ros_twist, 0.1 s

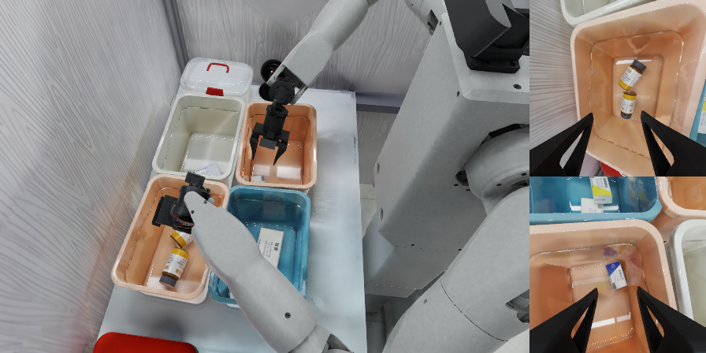R 419 -181 156, 18 47 -86, 98 -12 14, 59. L 606 72 213, 36 -24 -90, -92 4 -38, 71. Camera 351 451 1030, 6 -54 -84, -99 -11 0

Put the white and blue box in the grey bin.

right_twist: {linear: {x: -0.010, y: 0.030, z: -0.141}, angular: {x: -0.06, y: -0.01, z: 0.28}}
right_gripper: {position: 0.059}
left_twist: {linear: {x: 0.000, y: 0.000, z: 0.000}, angular: {x: 0.00, y: 0.00, z: 0.00}}
left_gripper: {position: 0.072}
